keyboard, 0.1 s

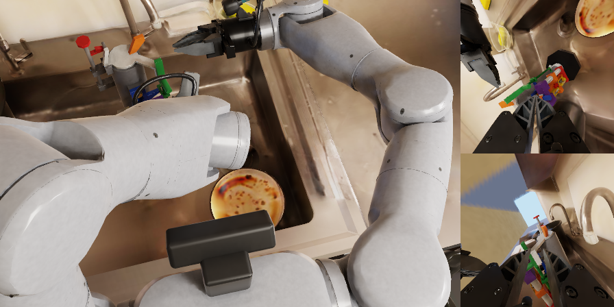R -97 730 581, -97 1 -24, -21 47 86, 21. L -103 735 452, -28 71 65, -17 63 -76, 0. Camera 1115, 0 90 44, 100 0 0

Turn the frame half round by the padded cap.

R> a1 r3 w3 i3 q1 x1 L> f6 w3 i1 q2 l1
